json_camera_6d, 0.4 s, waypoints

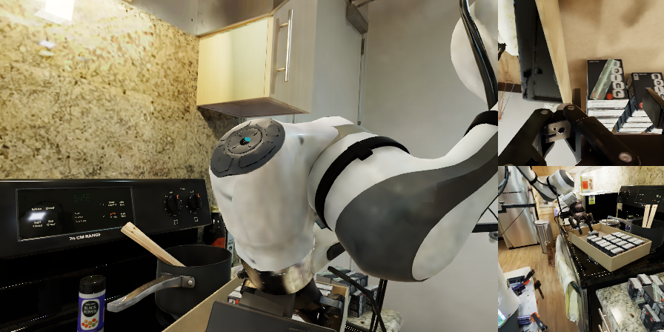R 77 244 463, 23 77 59, -91 -4 41, 64. Camera 325, 5 -100 0
{"arm": {"position": [0.077, 0.244, 0.463], "rotation": [-0.343, 0.637, -0.691, -0.910, -0.044, 0.411], "gripper": 0.064}}

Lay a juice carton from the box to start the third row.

{"arm": {"position": [0.077, 0.239, 0.470], "rotation": [-0.323, 0.659, -0.679, -0.919, -0.048, 0.391], "gripper": 0.064}}
